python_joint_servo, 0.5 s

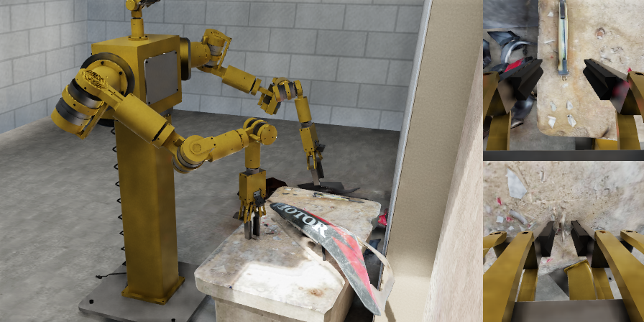R joints -38 88 46 -59 34 100 81, 408 -111 20, 0 0 -100, -50 -87 0, 25. L joints 26 62 -19 -86 -53 89 -67, 543 313 74, 26 0 -96, -1 -100 0, 59. Camera 941 -1677 886, -32 88 -34, 94 34 0
right.servo_j([-0.660, 1.537, 0.808, -1.033, 0.589, 1.752, 1.413])
right.gripper.move(0.025)
left.servo_j([0.446, 1.082, -0.324, -1.492, -0.918, 1.558, -1.178])
left.gripper.move(0.059)

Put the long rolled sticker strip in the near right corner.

right.servo_j([-0.666, 1.540, 0.805, -1.022, 0.584, 1.740, 1.405])
right.gripper.move(0.026)
left.gripper.move(0.060)
